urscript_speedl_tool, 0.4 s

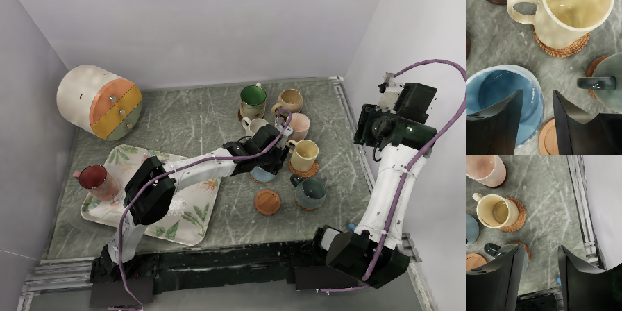R 355 626 421, 11 72 69, 99 1 -17, 39. L 132 809 441, 60 66 46, 70 -15 -70, 34. Camera 909, -2 87 50, 100 2 0

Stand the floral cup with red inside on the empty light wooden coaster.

speedl(in_tool([0.000, 0.000, 0.000, 0.00, 0.00, 0.00]), a=5) # right
rq_move(148) # right
speedl(in_tool([0.025, 0.005, -0.034, 0.04, 0.00, -0.05]), a=5) # left
rq_move(162) # left
